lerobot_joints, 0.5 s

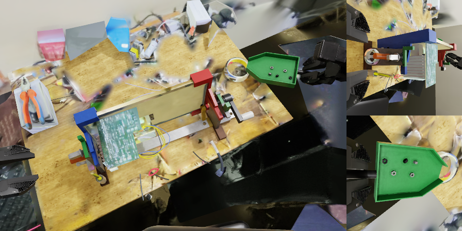R joints -64 -75 80 -76 -23 11 40, 533 -517 103, 46 15 -87, 83 -42 36, 16. L joints 78 95 45 -84 61 -29 -65, 372 347 181, 15 -85 -50, -99 -17 0, 49. Camera 157 24 823, 40 -9 -91, -21 -98 0
{"right_j1.pos": -64.2, "right_j2.pos": -74.7, "right_j3.pos": 80.2, "right_j4.pos": -76.5, "right_j5.pos": -23.0, "right_j6.pos": 11.4, "right_j7.pos": 39.8, "right_grip.pos": 19, "left_j1.pos": 77.5, "left_j2.pos": 94.6, "left_j3.pos": 45.1, "left_j4.pos": -83.8, "left_j5.pos": 60.8, "left_j6.pos": -28.7, "left_j7.pos": -65.3, "left_grip.pos": 59}

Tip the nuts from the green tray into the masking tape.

{"right_j1.pos": -70.9, "right_j2.pos": -71.2, "right_j3.pos": 81.5, "right_j4.pos": -84.7, "right_j5.pos": -13.1, "right_j6.pos": 28.7, "right_j7.pos": 46.4, "right_grip.pos": 0, "left_j1.pos": 77.5, "left_j2.pos": 94.6, "left_j3.pos": 45.1, "left_j4.pos": -83.8, "left_j5.pos": 60.8, "left_j6.pos": -28.7, "left_j7.pos": -65.3, "left_grip.pos": 60}
